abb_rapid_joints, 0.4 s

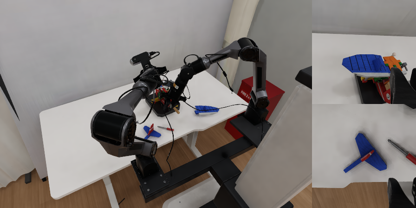R joints 57 111 -74 11 36 64, 211 82 158, 5 38 -92, -22 -90 -38, 21. L joints -47 55 -39 57 28 -82, 273 153 359, 83 -32 -47, -21 -94 28, 17. Camera -392 449 840, 66 -33 -68, -45 -89 0
T_ROB_R: MoveAbsJ [57.2,110.8,-73.7,11.2,36.2,63.5], vmax, fine, tool0;
T_ROB_R: g_MoveTo 20.6;
T_ROB_L: MoveAbsJ [-46.9,54.8,-39.0,56.9,28.4,-81.7], vmax, fine, tool0;
T_ROB_L: g_MoveTo 16.5;

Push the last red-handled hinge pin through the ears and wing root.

T_ROB_R: MoveAbsJ [59.5,121.9,-87.1,5.2,48.2,45.7], vmax, fine, tool0;
T_ROB_R: g_MoveTo 19.3;
T_ROB_L: g_MoveTo 16.4;
